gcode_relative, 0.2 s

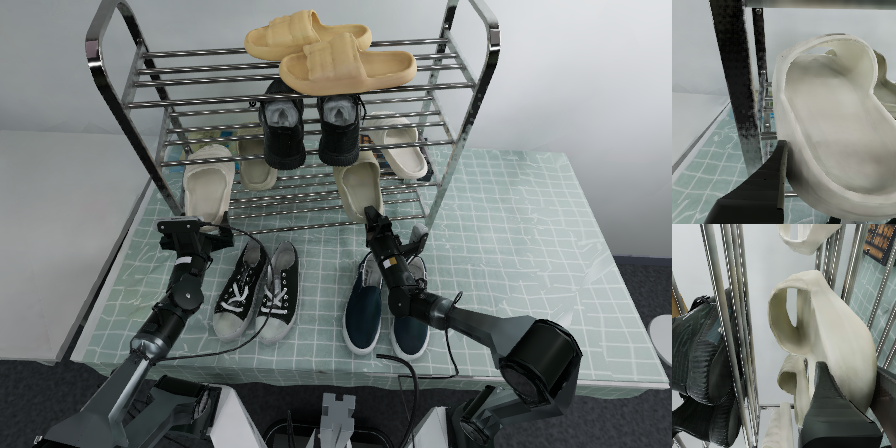R 381 -63 243, 94 34 -5, -4 -4 -100, 27. L 330 300 267, 97 11 -22, 11 -99 0, 85. Camera -113 10 907, 57 1 -82, 5 -100 3

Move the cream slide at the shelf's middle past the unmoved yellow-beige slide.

T1 G91 G1 X22.4 Y5.1 Z-3.6 A-0.4 B0.2 C-0.4 S0.3
T2 G91 G1 X21.5 Y3.6 Z-6.4 A0.2 B0.8 C0.6 S44.3
